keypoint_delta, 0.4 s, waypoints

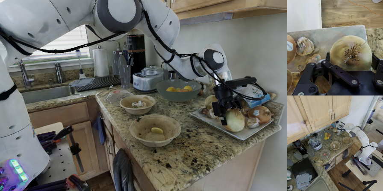R 366 355 557, 20 88 -43, -90 -1 -44, 86. Camera 402, -1 36 93, 100 4 0

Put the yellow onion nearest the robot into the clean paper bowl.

R499475499464499482536499517
